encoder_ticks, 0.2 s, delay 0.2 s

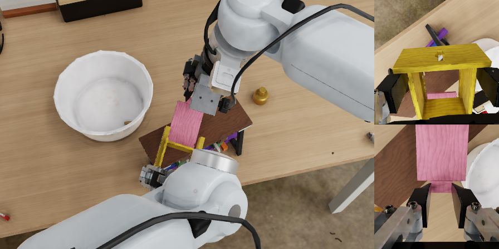R joints 57 71 -88 66 30 26 -70, 614 -42 225, 14 23 -96, 43 86 27, 25. L joints -82 -73 99 -112 9 -30 50, 465 38 216, 44 4 -89, 44 86 26, 75. Camera 181 80 1010, 44 -11 -89, -24 -97 0
2696,2852,1052,2803,2392,2344,1257,25,1117,1218,3179,771,2150,1702,2616,75

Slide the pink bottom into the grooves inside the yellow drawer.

2718,2846,1061,2808,2411,2341,1231,0,1117,1218,3179,771,2150,1702,2616,34
